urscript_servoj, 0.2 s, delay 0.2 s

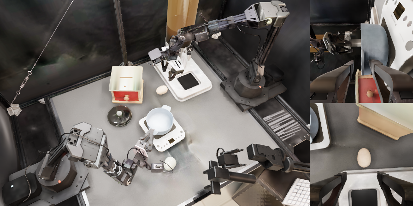R joints -30 2 19 6 57 -29, 184 -113 139, 1 24 -97, 100 -6 0, 52. L joints -34 33 48 -69 -85 100, -22 71 87, 57 -82 -1, 1 2 -100, 23. Camera -411 264 977, 48 -26 -84, -46 -89 1
servoj([-0.5194, 0.0319, 0.3252, 0.1002, 0.9924, -0.5083]) # right
rq_move(0) # right
servoj([-0.5984, 0.5768, 0.8443, -1.1967, -1.4766, 1.7419]) # left
rq_move(140) # left

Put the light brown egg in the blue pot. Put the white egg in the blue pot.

servoj([-0.6355, 0.5662, 0.8604, -1.2314, -1.4837, 1.7288]) # left
rq_move(125) # left
